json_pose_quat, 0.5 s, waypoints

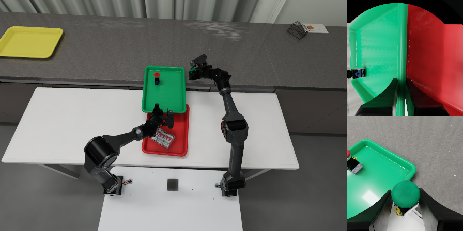R 582 -114 220, 64 48 -60, 61 -79 1, 37. L 370 69 117, 77 -17 -61, -62 2 -79, 12. Camera -140 9 1001, 48 -1 -87, 1 -100 2
{"right": {"position": [0.582, -0.114, 0.220], "rotation": [0.139, -0.846, -0.290, -0.425], "gripper": 0.037}, "left": {"position": [0.370, 0.069, 0.117], "rotation": [0.255, -0.603, 0.665, -0.359], "gripper": 0.012}}

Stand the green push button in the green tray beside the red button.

{"right": {"position": [0.587, -0.036, 0.213], "rotation": [0.142, -0.837, -0.282, -0.447], "gripper": 0.000}, "left": {"position": [0.370, 0.068, 0.117], "gripper": 0.000}}
